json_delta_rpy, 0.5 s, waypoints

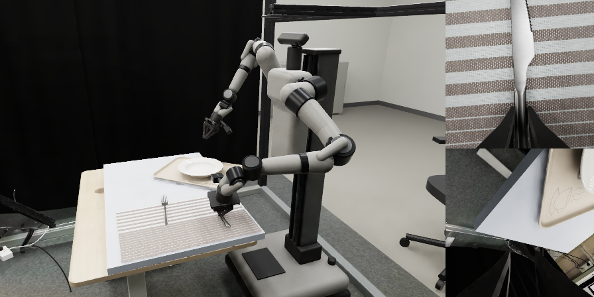R 263 -358 110, 54 5 -84, 60 68 43, 24. L 382 229 16, -2 -41 -91, -100 6 0, 12. Camera 709 1176 627, -31 -89 -34, -94 33 0

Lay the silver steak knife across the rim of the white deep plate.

{"right": {"grip": 0.27}, "left": {"position": {"x": -5.2, "y": -37.5, "z": 67.1}, "rotation": {"roll": 0.1, "pitch": 0.1, "yaw": -2.6}, "grip": 0.00}}
